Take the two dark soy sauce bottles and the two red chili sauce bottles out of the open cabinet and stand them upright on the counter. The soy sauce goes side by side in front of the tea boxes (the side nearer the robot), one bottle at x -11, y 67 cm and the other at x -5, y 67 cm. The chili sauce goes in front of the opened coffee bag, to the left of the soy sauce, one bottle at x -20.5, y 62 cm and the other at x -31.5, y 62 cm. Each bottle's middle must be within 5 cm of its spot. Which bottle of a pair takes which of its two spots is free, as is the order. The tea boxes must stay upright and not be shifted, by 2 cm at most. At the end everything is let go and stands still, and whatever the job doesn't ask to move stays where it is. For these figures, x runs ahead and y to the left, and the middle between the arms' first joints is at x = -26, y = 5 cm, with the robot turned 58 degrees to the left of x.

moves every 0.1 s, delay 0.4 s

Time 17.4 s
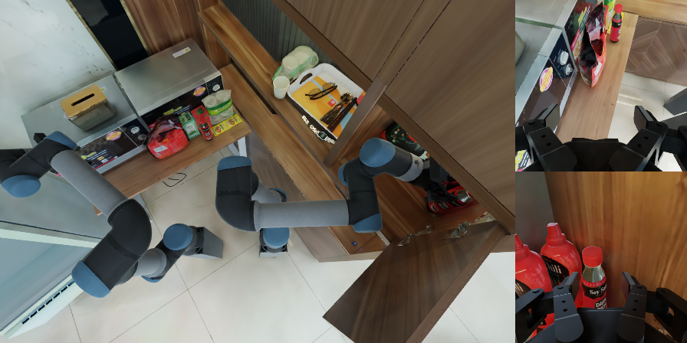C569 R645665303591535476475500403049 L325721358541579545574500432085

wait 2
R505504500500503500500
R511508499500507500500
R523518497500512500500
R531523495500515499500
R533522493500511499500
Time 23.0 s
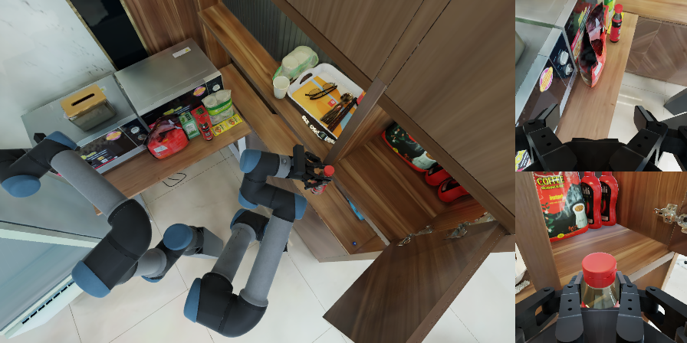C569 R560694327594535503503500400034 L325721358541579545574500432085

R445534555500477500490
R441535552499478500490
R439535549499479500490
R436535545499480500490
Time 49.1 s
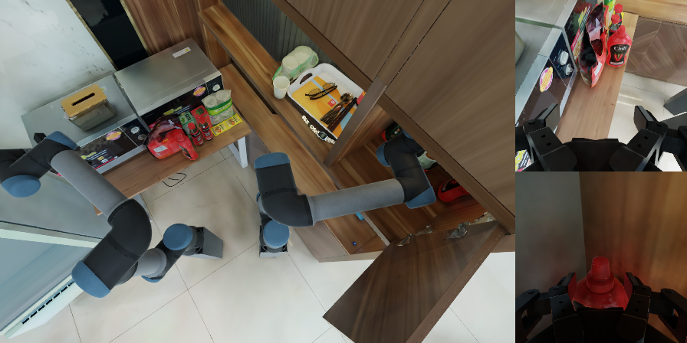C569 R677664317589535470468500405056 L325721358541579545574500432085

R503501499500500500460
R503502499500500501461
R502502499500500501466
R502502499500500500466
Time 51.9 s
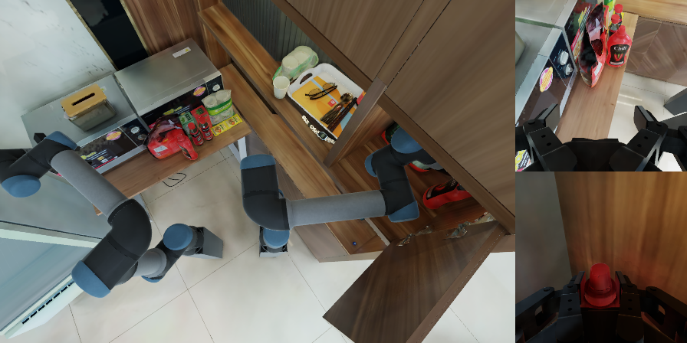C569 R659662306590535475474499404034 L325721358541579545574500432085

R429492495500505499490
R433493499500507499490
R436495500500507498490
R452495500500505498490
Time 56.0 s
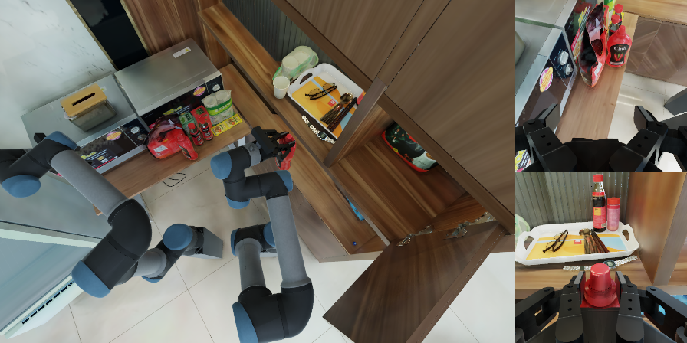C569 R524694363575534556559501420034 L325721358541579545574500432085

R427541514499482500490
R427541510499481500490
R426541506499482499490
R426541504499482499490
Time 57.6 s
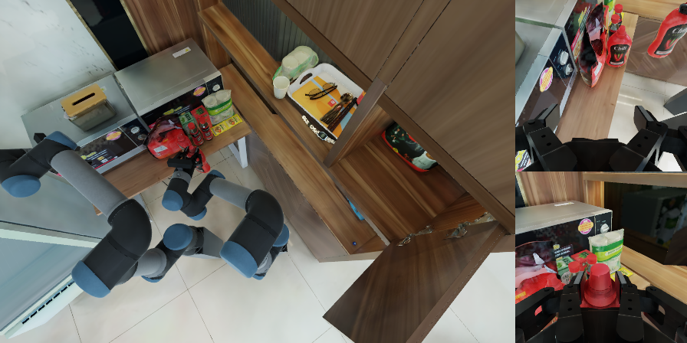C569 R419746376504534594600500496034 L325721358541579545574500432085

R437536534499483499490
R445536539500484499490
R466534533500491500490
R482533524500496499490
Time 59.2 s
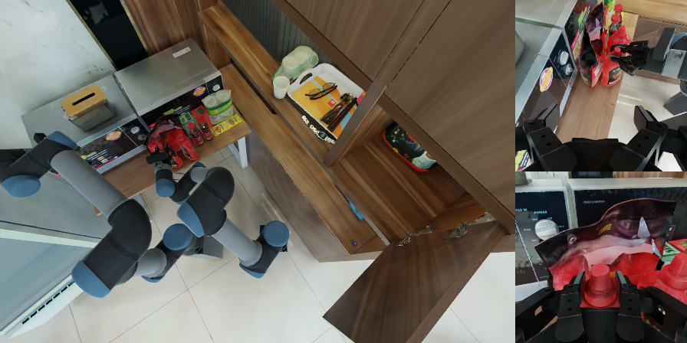C569 R376773395469534589594500533034 L325721358541579545574500432085

R503498492
R505495485
R509489471
R512483462
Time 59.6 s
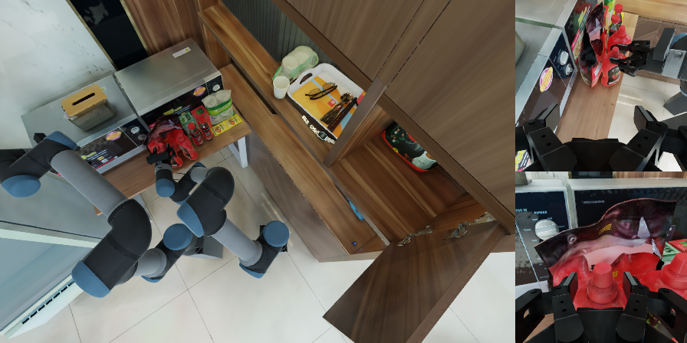C569 R376773395469534589594500533056 L325721358541579545574500432085

R513471458
R512463462
R508465472
R507474480
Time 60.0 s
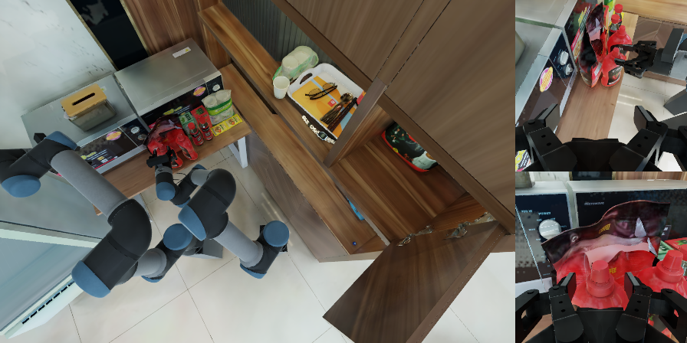C569 R378771388469534589594500533056 L325721358541579545574500432085

R503488490
R502496495
hold
hold
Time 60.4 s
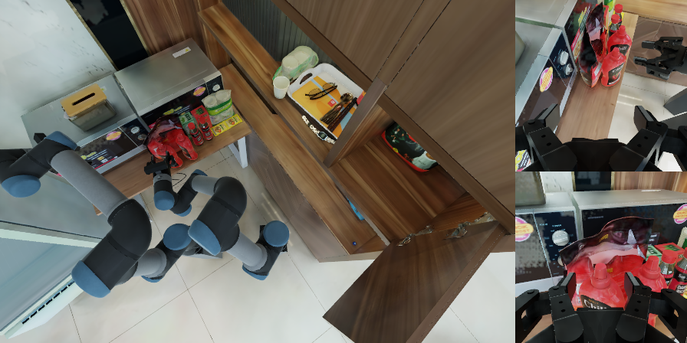C569 R382758376469534589594500533056 L325721358541579545574500432085

hold
hold
hold
hold
hold
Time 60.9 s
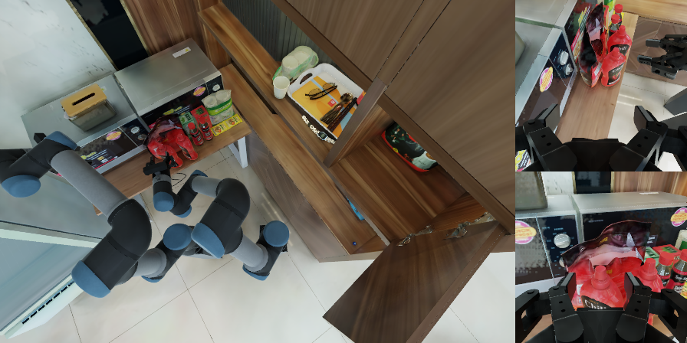C569 R383757375469534589594500533056 L325721358541579545574500432085

hold
hold
hold
hold
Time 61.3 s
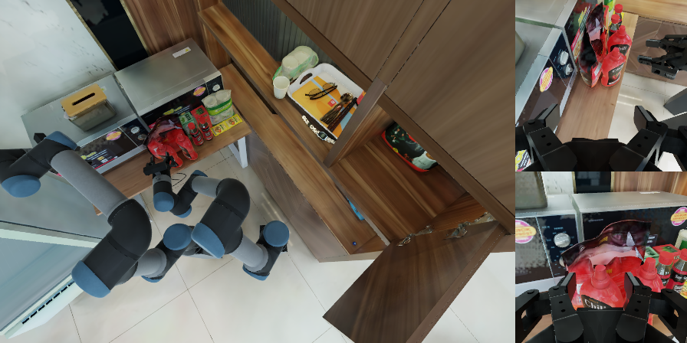C569 R383757375469534589594500533056 L325721358541579545574500432085

hold
hold
hold
hold
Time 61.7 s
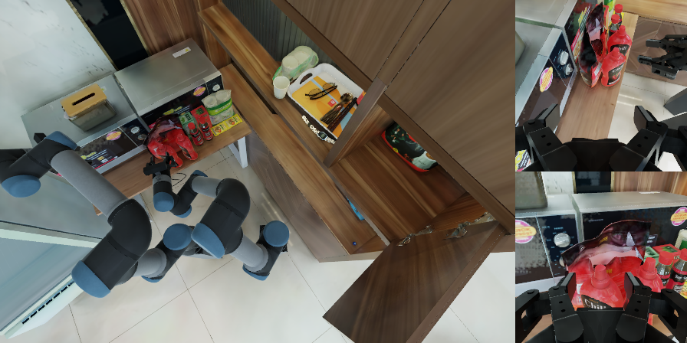C569 R383757375469534589594500533056 L325721358541579545574500432085

hold
hold
hold
hold
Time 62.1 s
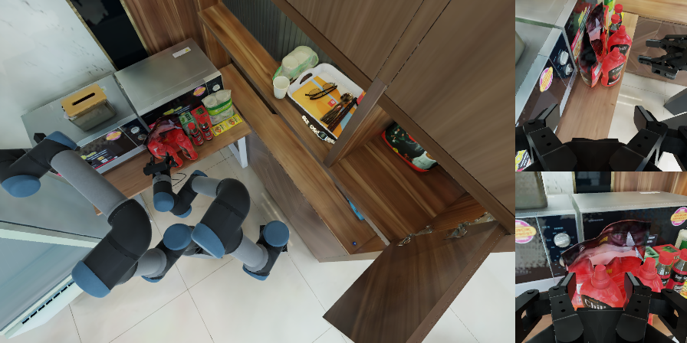C569 R383757375469534589594500533056 L325721358541579545574500432085

done
